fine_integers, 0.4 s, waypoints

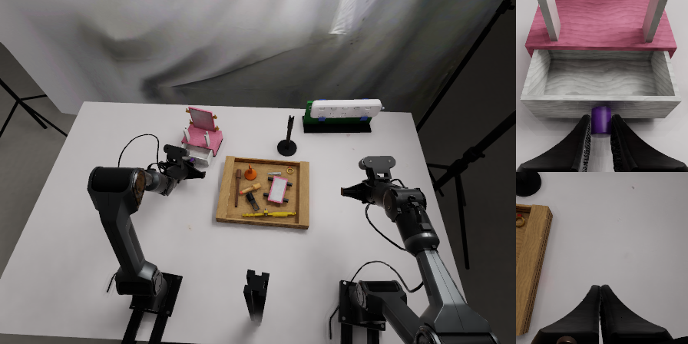R 269 -281 214, 58 4 -81, 6 -100 -1, 0. L 433 264 37, 76 -18 -62, -23 -97 0, 15. Camera -119 -6 930, 51 2 -86, 5 -100 0
26901,-28113,21445,-29648,-908,-9585,0,43270,26422,3688,27255,-3146,13153,1482

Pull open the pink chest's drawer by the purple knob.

26892,-28127,21367,-29647,-916,-9634,0,41224,26928,3418,27465,-3108,12741,0
